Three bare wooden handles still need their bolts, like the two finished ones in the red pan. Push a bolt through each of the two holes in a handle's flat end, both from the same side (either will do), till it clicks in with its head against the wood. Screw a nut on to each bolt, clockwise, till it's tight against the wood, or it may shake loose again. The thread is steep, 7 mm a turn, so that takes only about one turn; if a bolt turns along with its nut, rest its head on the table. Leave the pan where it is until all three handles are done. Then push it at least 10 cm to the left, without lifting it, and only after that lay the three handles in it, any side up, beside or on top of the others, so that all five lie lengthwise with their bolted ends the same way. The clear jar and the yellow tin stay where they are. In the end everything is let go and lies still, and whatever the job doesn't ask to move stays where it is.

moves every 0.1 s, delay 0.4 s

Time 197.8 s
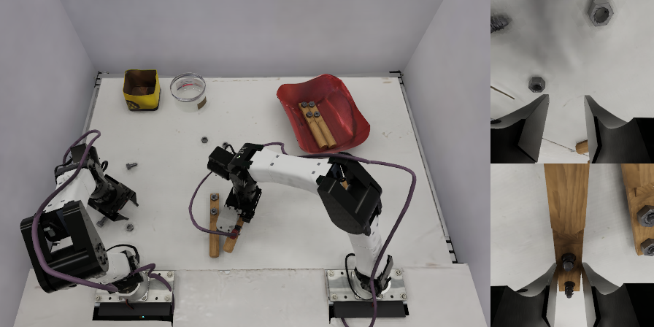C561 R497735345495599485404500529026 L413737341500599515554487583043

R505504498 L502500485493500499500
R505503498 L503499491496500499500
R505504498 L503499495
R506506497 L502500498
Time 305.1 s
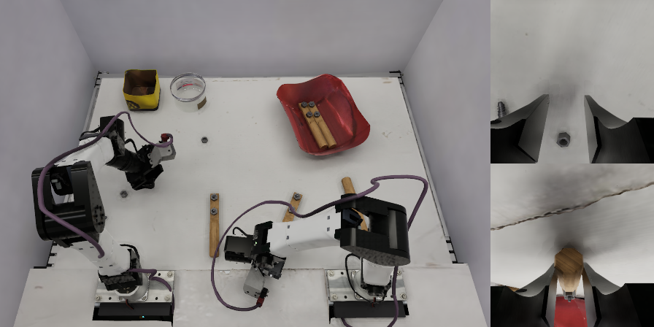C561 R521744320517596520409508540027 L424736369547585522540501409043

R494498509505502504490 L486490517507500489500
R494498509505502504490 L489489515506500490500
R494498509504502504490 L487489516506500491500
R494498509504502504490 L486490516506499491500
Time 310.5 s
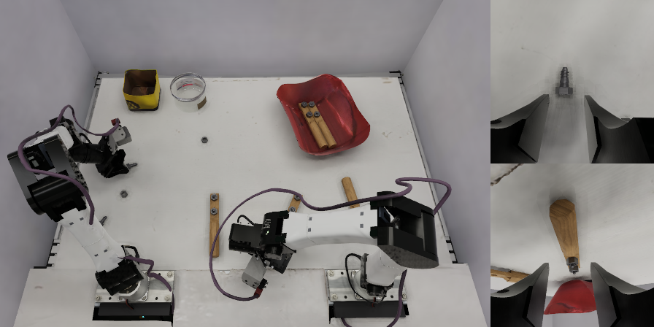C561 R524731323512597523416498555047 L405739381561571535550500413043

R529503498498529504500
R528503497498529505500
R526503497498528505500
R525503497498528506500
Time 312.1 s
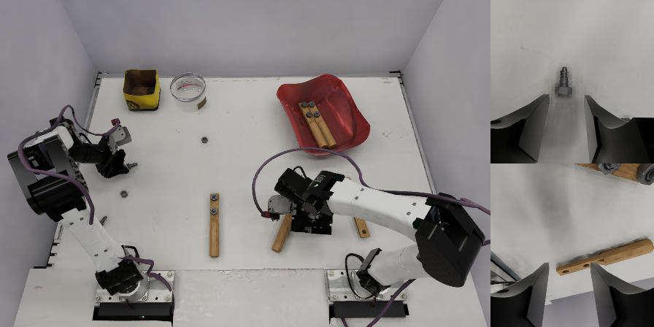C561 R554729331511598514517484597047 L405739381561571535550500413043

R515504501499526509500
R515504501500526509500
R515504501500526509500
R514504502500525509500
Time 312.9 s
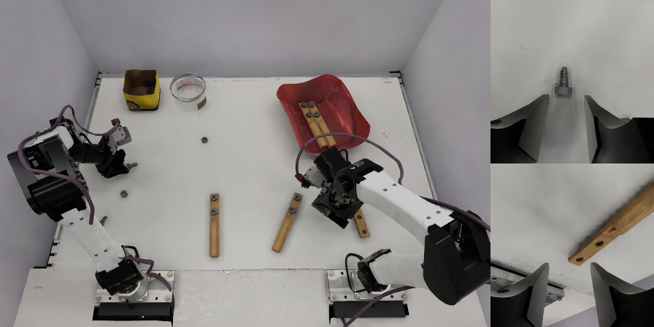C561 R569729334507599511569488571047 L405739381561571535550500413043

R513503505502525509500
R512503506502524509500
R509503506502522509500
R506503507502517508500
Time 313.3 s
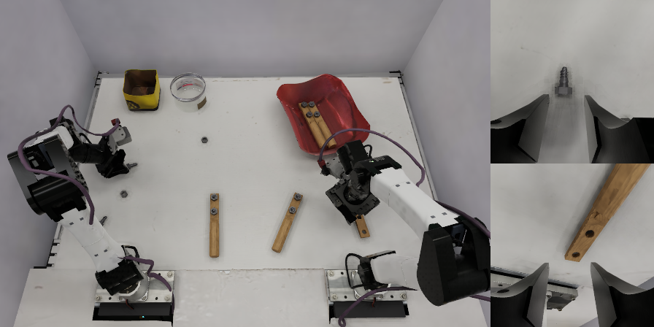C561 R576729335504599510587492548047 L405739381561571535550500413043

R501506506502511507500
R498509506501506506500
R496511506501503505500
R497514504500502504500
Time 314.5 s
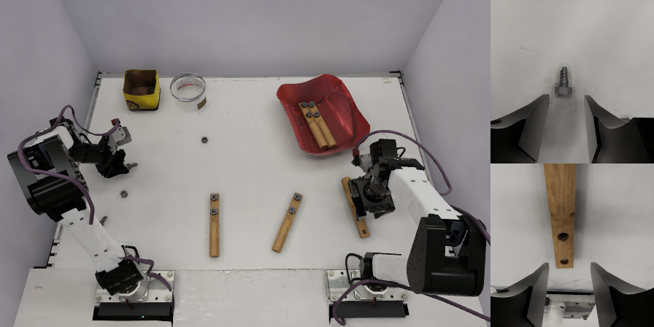C561 R584733337500599512599498516047 L405739381561571535550500413043

R497503500
R498502500
hold
hold
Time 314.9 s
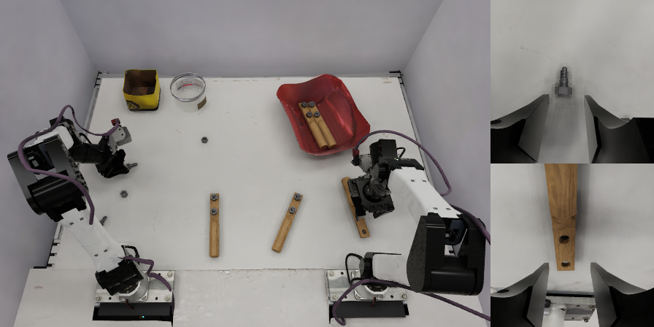C561 R583734337498599512599500516047 L405739381561571535550500413043

hold
hold
R500503496 L502505502500503500500
R500507493499501500500 L504510504500505500500
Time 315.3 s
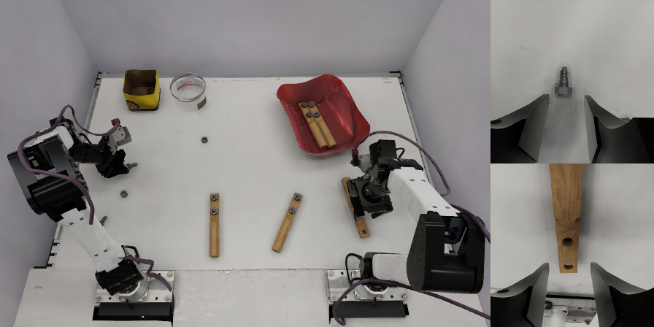C561 R582734337497599512599501517047 L405739381561571535550500413043

R500511492 L504515505500505500500
R500511495 L504519505500504500500
R500507500 L502514506502503501500
R500507503 L500507508503503502500
R500507504 L501504508503503502500
R500509503 L502504506503503502500
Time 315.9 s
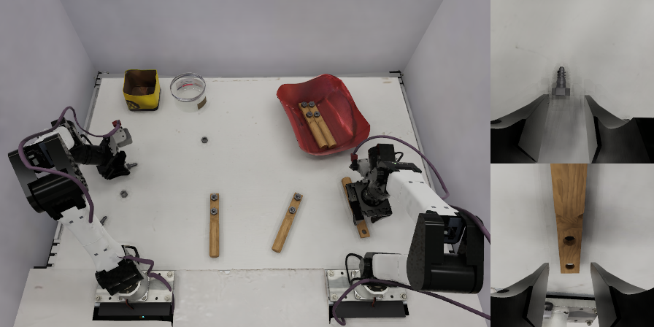C561 R582738334497599510599502516047 L405742380563571532549497413043

R500509502 L502504506502503501500
R500509503 L501504506502503501500
R500509503 L501504505502502501500
R500506503 L500502505
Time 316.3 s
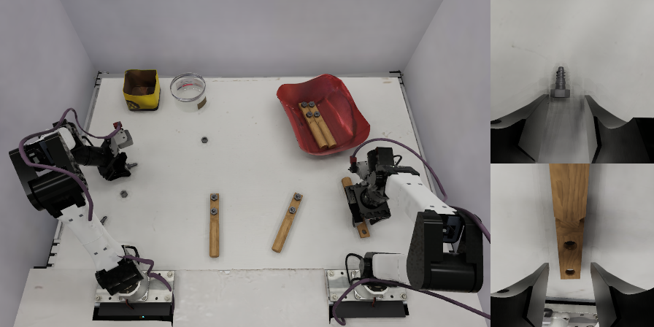C561 R582740334497599511599501516047 L405743381563571533549497413043

R500503503 L499499505
R501501504 L499499503
R501500503 L499499501
hold
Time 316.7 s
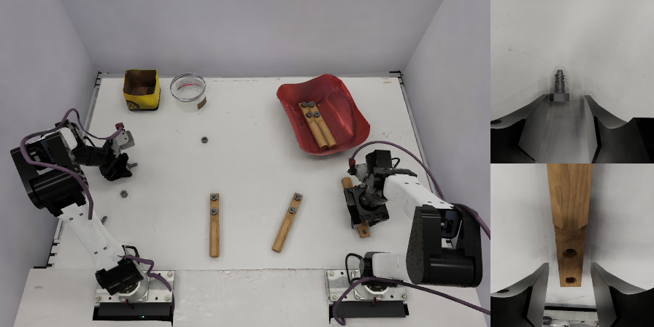C561 R582743334497599510599501516047 L406744381563571532547498412043

hold
hold
L498499499
L497499499
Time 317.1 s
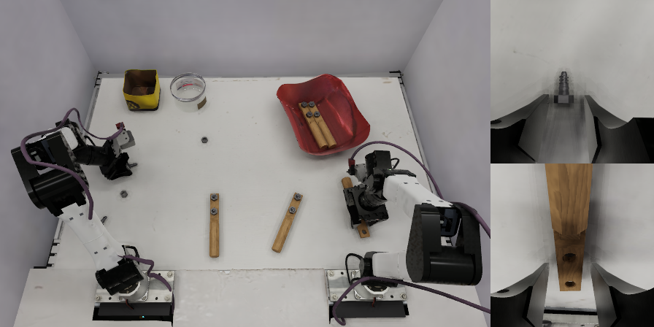C561 R582743334497599511599501516047 L406744382563571533547500411043

L497499499
hold
hold
hold
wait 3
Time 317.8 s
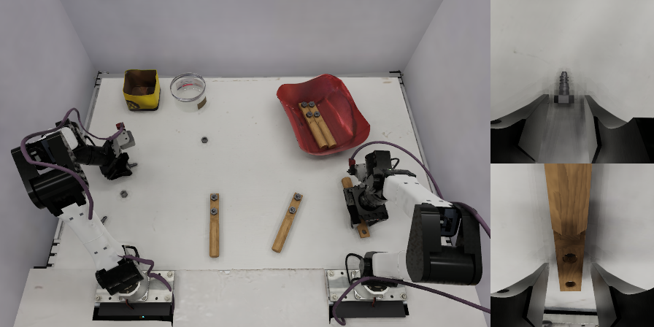C561 R582743334497599511599501516047 L406744382563571533546500411043

hold
hold
hold
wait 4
R500500500501500500460 L500500500500500500460
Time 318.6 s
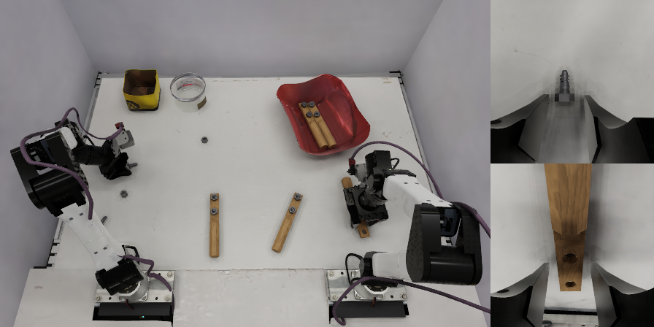C561 R582743334497599511599501516047 L405744382563571533546500411043

R500500500501500499460 L500500500500500500460
R500500500501500499464 L500500500500500500471
R500500500500500500474 L500500500500500500480
R500500500500500500474 L500500500500500500480
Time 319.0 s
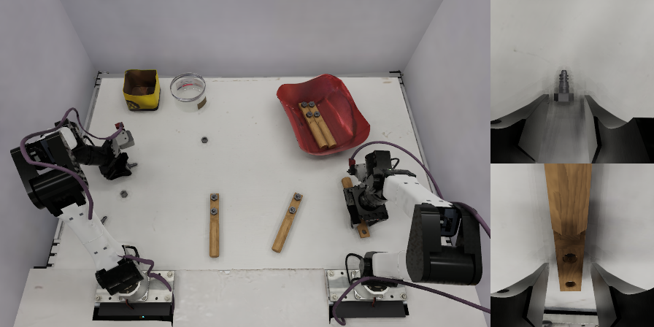C561 R582743334497599511599501516036 L405744382563571533546500411029

R500500500501500500474 L500500500500500500480
hold
hold
hold
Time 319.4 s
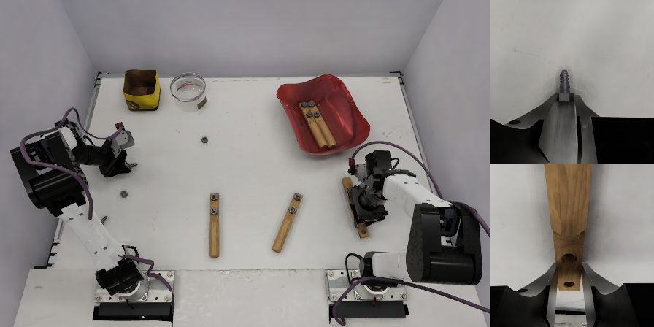C561 R582743335497599512599501516026 L405744382563571533546500411021

hold
hold
hold
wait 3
R500486500
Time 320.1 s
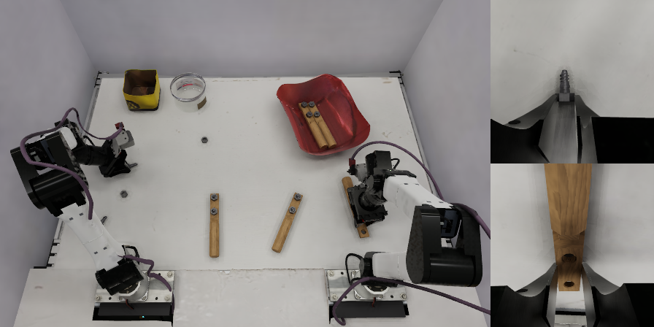C561 R582743334497599512599501516026 L405744382563571533546500411021

R500472500
R490463497499500505490 L503487498
R480459497498500509490 L506474496500501499490
R467467496496500515490 L518470489501503498490
R456476493493499519490 L529467485503504496490
R450482496493499522490 L539470479505506495490
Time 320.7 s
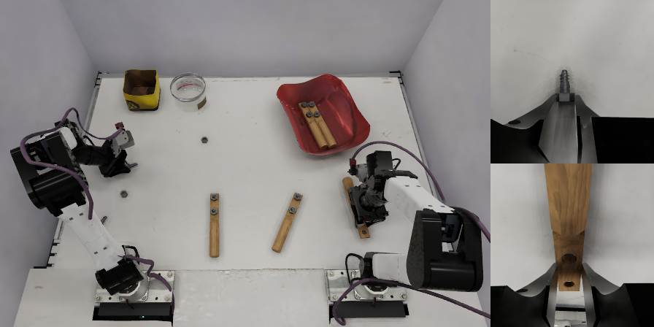C561 R582739334497599513599501516026 L406744382563571532546500411021

R447483501493500524490 L548477473503507492490
R446483505494501524490 L552482471502507490490
R445482508494501525490 L551483473503507490490
R445481508495501525490 L550482473504506489490
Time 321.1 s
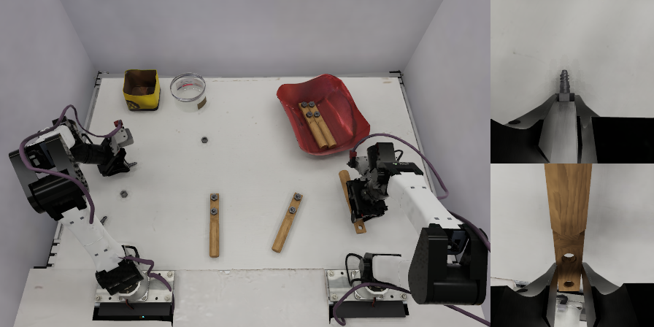C561 R572731334482598511597516516026 L410736377564570532544500410021

R444480510496501526490 L550480475505506489490
R444480512497500526490 L549480476505505489490
R443479514497500526490 L549481477505505489490
R443478516498500527490 L548482478504505489490
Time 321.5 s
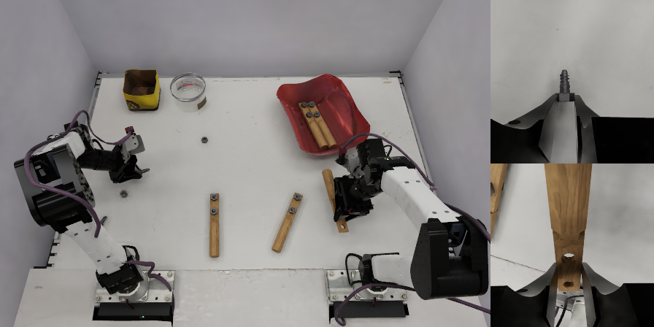C561 R560729334466594507593533514026 L422733370570566527538498408021

R442477517498500527490 L548483478504505489490
R442476517498500527490 L547483478504505489490
R442476516498500527490 L547483477504504489490
R442476516498500528490 L547483477503504488490
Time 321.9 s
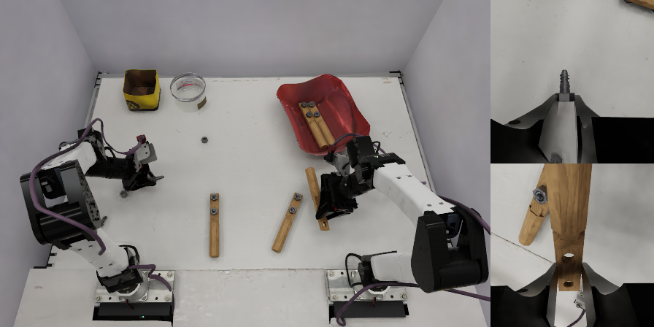C561 R547727335448585503585551511026 L435729362576561524531498405021

R442476516498500528490 L546483477503504488490
R443478514497499528490 L546484477503504488490
R444480511496499528490 L546484477502504488490
R445481510496499528490 L546483478502504488490
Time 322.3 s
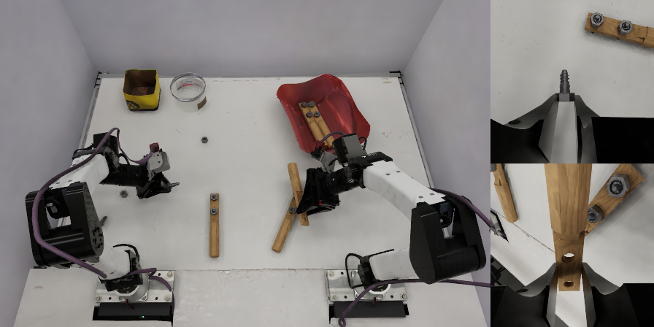C561 R533724338432573502573568508026 L447725355581556521525500403021

R446480512497498528490 L545483479502504488490
R446479514498498528490 L544483479502504488490
R449478515499498527490 L542484480502504488490
R461479511500497522490 L532486487501503490490
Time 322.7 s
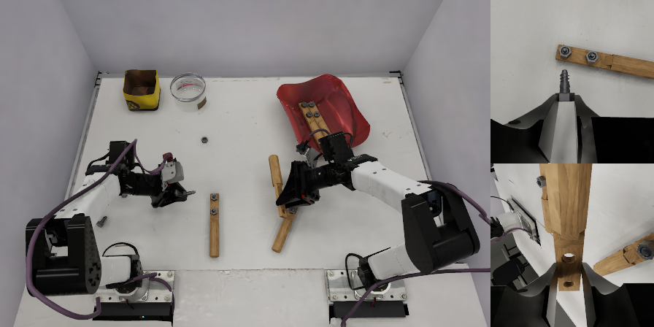C561 R518721341418558502558582504026 L460721347585550517520500402021

R466479510502497520490 L526489493501501492490
R471479508503497518490 L521491497501500493490
R472482506502496517490 L520494496501500495490
R476486503501496515490 L518494497502500496490
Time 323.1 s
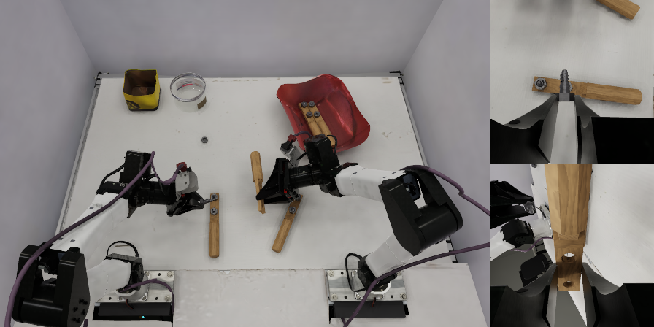C561 R505720345409541501541591499026 L472717339590543512513500401021

R481487501502496512490 L513495500503499497490
R487488500503496509490 L511496502503498497490
R491489498504496507490 L510497502503498498490
R494492497503496505490 L512497502503499498490
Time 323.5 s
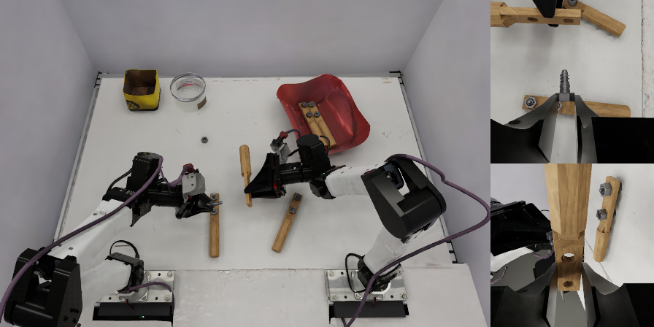C561 R498717348404529502529596498026 L477715338591539510512498401021

R495495496503496504490 L512497503503499498490
R495497496502495503490 L512497504503499498490
R496498495502495503490 L510498504503498498490
R496498496502496503490 L507498504503498498490
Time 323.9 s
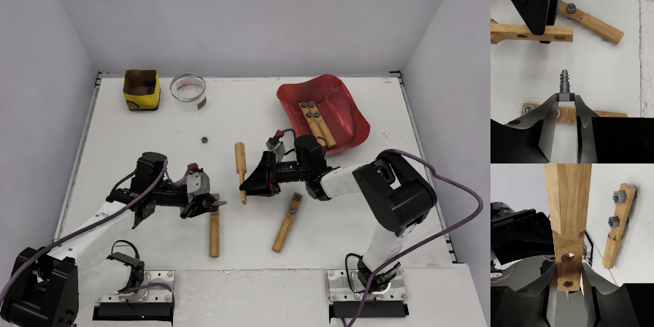C561 R496715349403524503524597498026 L480715337592538510512498401021

R497497498502497502490 L505498504503498498490
R498496500502499502490 L504499503503499498490
R499497502 L503499502
R499498502 L503500501
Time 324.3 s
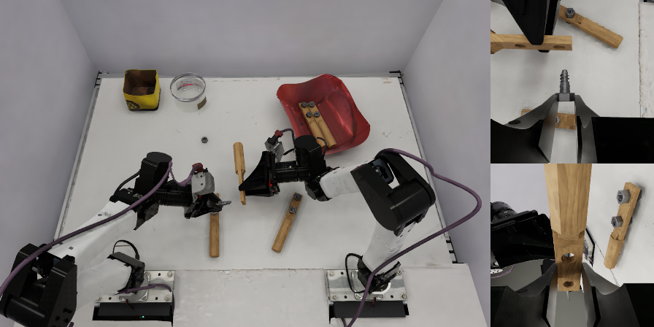C561 R495715348403522500522597499026 L482714338592538511512499401021

R499499502 L503500501
L502500501
L502498502
L501498502
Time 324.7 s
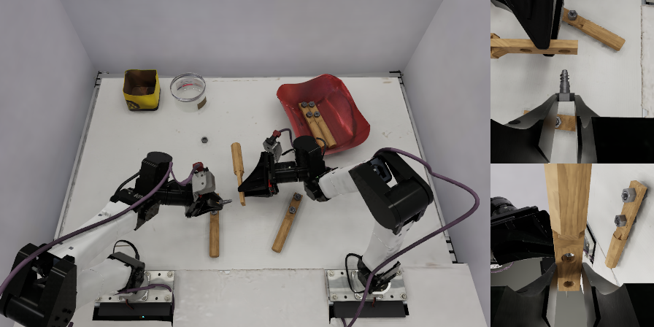C561 R495714348402521499521598501026 L483714338592538512513499401021

hold
hold
L499501499
L499501498
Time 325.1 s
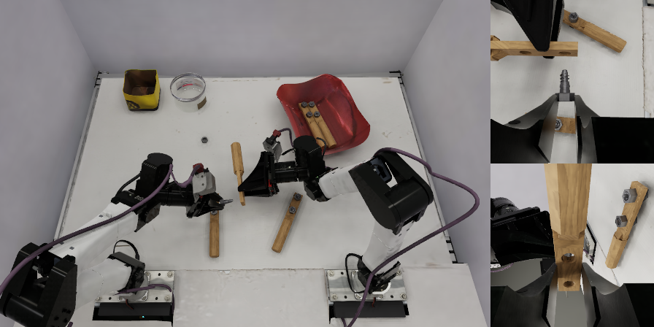C561 R495714348402520499520598501026 L483714339592536513513501401021

L499501499
hold
hold
hold
L500504499
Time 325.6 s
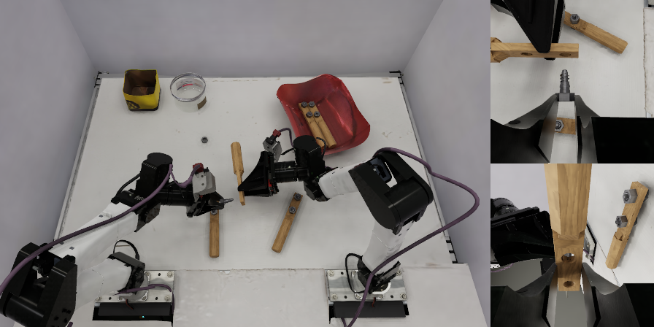C561 R494714348402520499520598501026 L483714339592536513513501401021

L501507500
L502507500
L502504502
L506499503
L509496504
L511496504
L511495505
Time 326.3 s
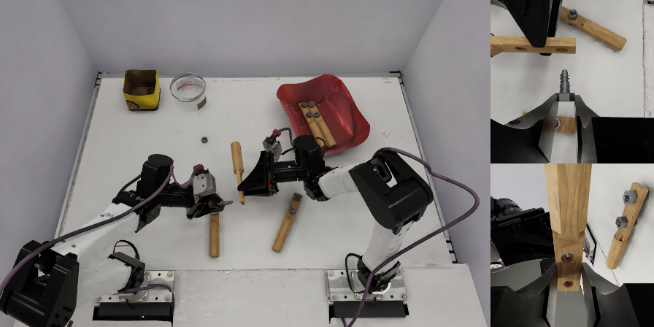C561 R494714348402520500520598501026 L483716338592537512513499401021

L509494507
L509492508
L510491509
L510490509502499499490
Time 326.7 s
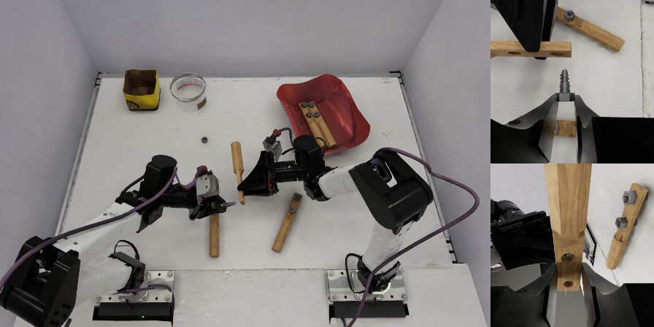C561 R494714348402521500521598501026 L485716337592538510512499401021

L509490509503499499490
L507488510503498498490
L506486511504498498490
L506486511504499497490
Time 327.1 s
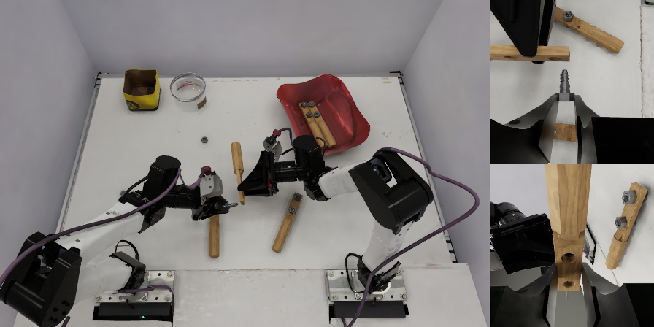C561 R494714348402521500521598501026 L487717337592539510512498401021

L505486510505499497490
L506486510505499497490
L505487509504500498490
L504490507503500498490
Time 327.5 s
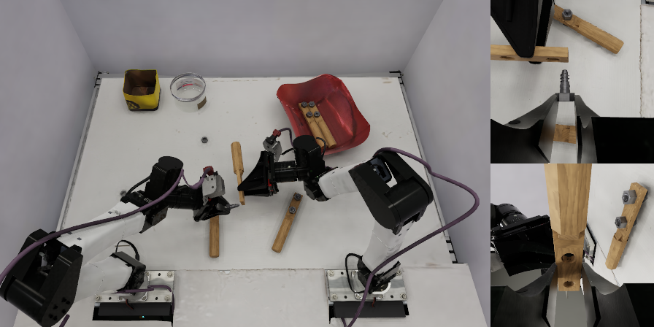C561 R494714348402521500521598501026 L487718337591540510513497401021

L502495504
L501498502
L501498502
L501498502
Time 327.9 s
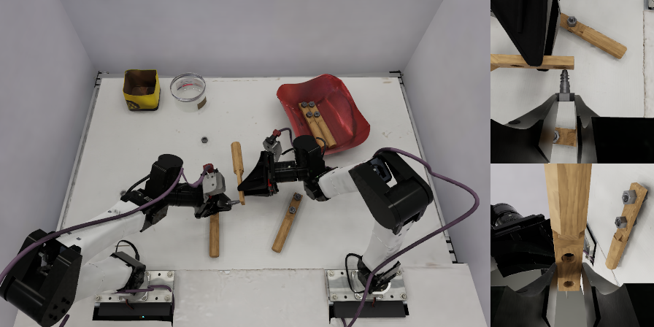C561 R494714348402521500521598501026 L488715339592538512513500401021

L501498501
L501497501
L501497501
L501497501
L501497501
L501497501
L501497501
L501497501
L501497500
L501497500
L501497500
L501498500
L497499499
L492501498
L488503497
L484507494
L480513491498500502490
R502504498 L478516490496500503490
R502505497 L480520488494501504490
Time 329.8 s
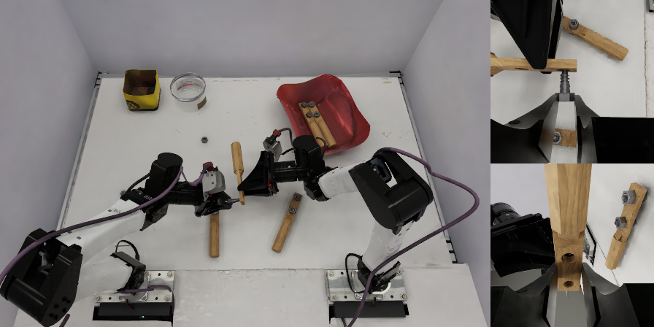C561 R494714348402520500520598501026 L488713340593535513513502401021

R502504497 L488525484491501506490
R502504498 L494527481489501507490
R502503498 L497526481488501506490
R502502498 L499526483488500507490
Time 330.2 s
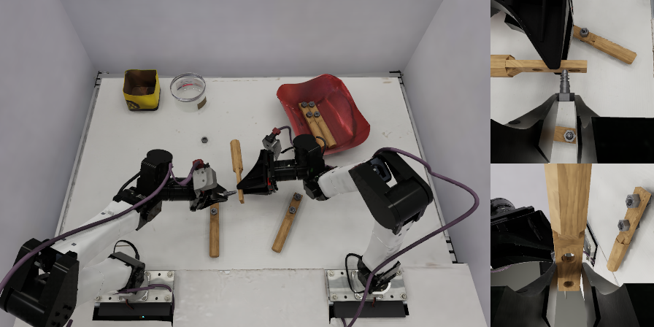C561 R494713349402520500520598502026 L485709343594530517514509401021

R502502498 L500525485488499507490
R502502499 L500524487489499507490
R501501499 L497522490490498506490
L494521492491497506490
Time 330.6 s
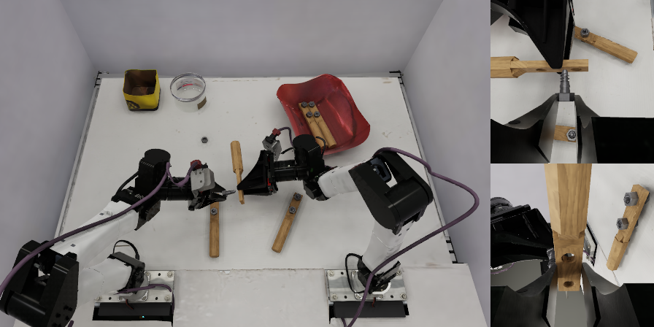C561 R494714348402520500520598501026 L485709342594530515512509401021

L493520493491496506490
L493521492491497506490
L493521492491497506490
L493520491491498506490
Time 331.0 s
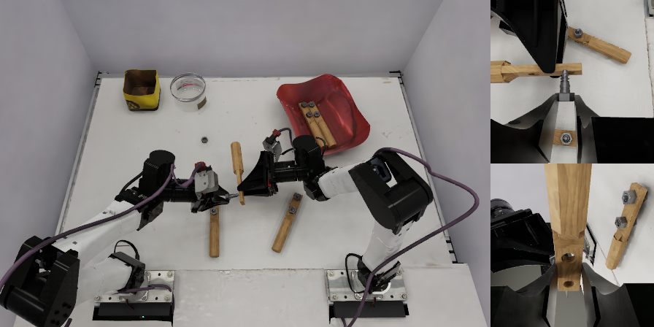C561 R494714348402521500521598501026 L487710341594531512510508401021

L493520490491498506490
L494517490492499505490
L495514491494499503490
L497510493496500502490
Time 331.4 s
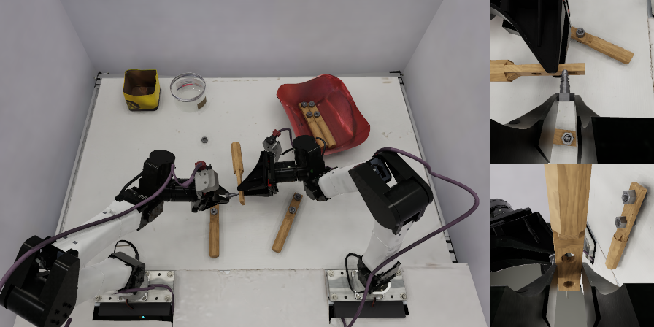C561 R494714348402521500521598501026 L487711342594532514512507401021

L499505496
hold
L501497501
L501497502
